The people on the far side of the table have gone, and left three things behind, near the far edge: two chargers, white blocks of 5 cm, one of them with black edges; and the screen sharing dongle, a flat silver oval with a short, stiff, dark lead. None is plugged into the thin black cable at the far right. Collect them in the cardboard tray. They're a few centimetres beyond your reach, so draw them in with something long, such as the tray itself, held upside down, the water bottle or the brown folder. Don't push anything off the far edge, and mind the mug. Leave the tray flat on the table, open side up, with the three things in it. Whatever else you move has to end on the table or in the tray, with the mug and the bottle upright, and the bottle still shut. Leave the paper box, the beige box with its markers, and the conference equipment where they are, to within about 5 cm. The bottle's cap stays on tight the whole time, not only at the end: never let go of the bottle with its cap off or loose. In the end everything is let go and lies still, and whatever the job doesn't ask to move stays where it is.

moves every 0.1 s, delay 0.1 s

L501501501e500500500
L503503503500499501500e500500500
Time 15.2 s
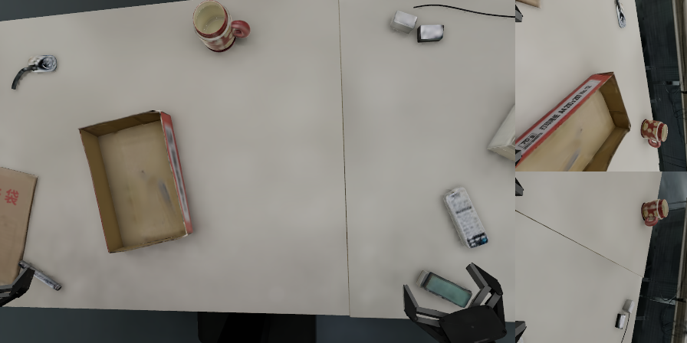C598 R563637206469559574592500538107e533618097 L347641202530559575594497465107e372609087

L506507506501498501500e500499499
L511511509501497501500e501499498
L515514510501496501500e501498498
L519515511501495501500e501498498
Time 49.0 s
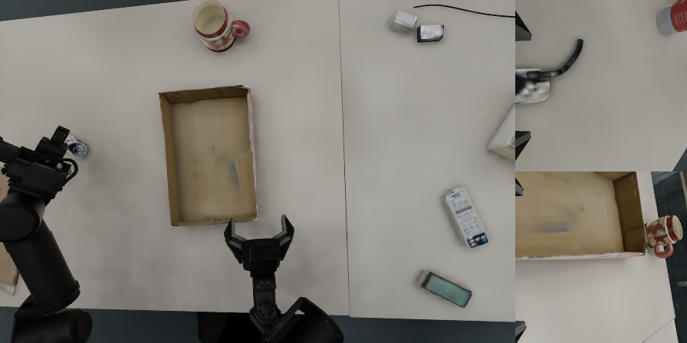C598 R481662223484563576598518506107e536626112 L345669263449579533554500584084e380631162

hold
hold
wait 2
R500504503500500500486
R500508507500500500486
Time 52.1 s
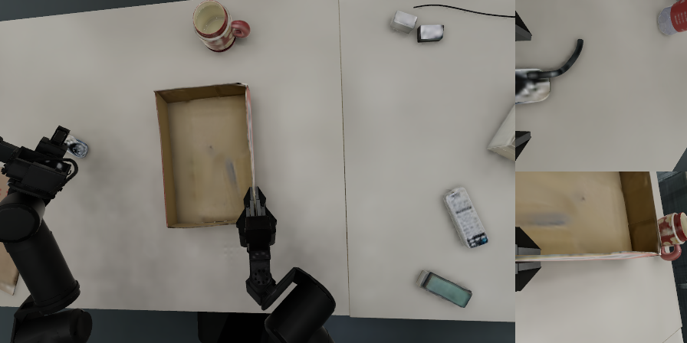C598 R478669234484564575598518506007e535630125 L345669263449579533554500584084e380631162

R500484508e504501512
R500489506e505500509
R500494504
R499498501
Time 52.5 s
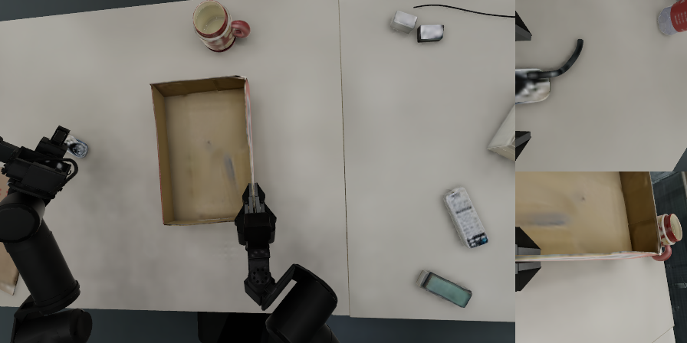C598 R478665236484563576598518506007e536631128 L345669263449579533554500584084e380631162

R499498501
R499498501
R500498501
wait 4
R500498502501499499494e501500502
R499493506503497497494e500501505
R497486512506494494494e500502509
R496479518509493491494e500502513
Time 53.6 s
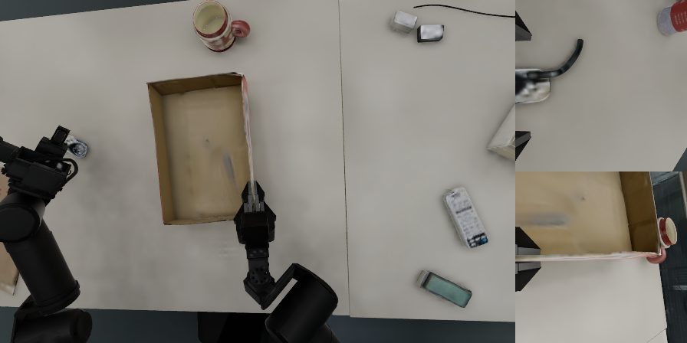C598 R478662238484561577599514509007e536631129 L345669263449579533554500584084e380631162

R497473522512492489494e500502516
R498468524513490487494e500502519
R501465526513491484494e499502522
R504460528514492482494e499502525
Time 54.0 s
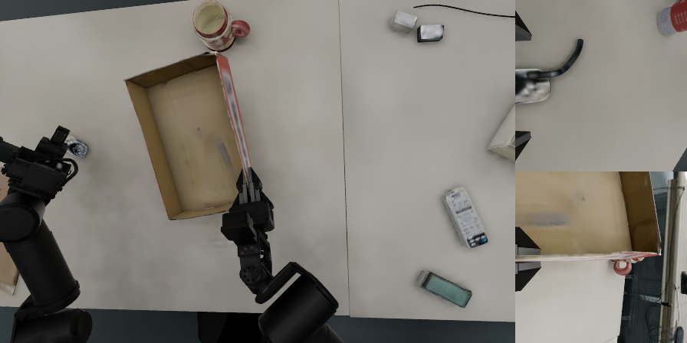C598 R477652247484550585597494522007e536632136 L345669263449579533554500584084e380631162

R506457528513494482494e499501526
R511454527513496482494e499500527
R515452525512498483494e500499526
R519452521511501484494e500498526
